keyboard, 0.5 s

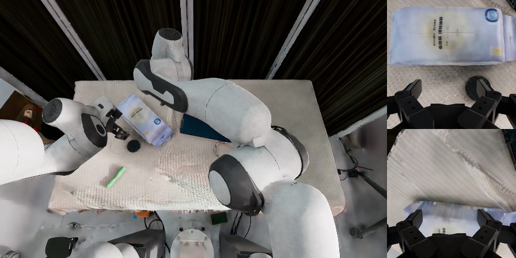R -161 779 470, -29 95 -9, 73 16 -67, 85. L -295 796 333, 22 94 25, 72 1 -69, 85. Camera 879, 1 93 38, 100 -1 0

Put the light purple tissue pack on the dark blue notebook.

L> w1
